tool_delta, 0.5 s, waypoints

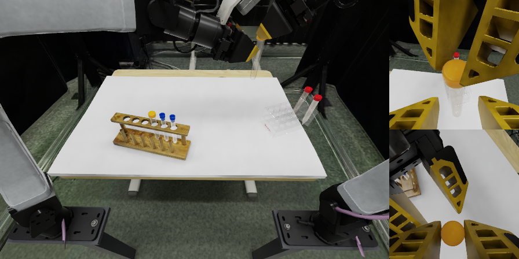R 144 145 403, -57 76 32, 48 -1 88, 20. L 121 178 399, 93 36 11, 13 -2 -99, 34. Camera 466, -1 75 66, 100 1 0

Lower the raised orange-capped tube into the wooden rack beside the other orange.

R500500500500500500495 L506500516500502498490
